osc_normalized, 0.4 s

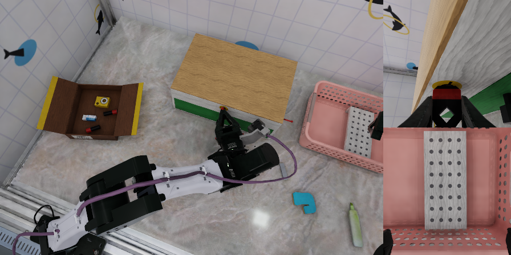R 535 -392 168, 40 -2 -92, 1 -100 2, 90. L 458 21 114, 86 49 -16, 0 -32 -95, 23. Camera 144 0 753, 36 14 -92, 35 -94 0

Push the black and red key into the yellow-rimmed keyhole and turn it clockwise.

[0.000, 0.000, 0.000, 0.000, 0.000, 0.000, -0.94, -0.003, -0.006, -0.011, 0.434, -0.002, 0.006, 0.74]
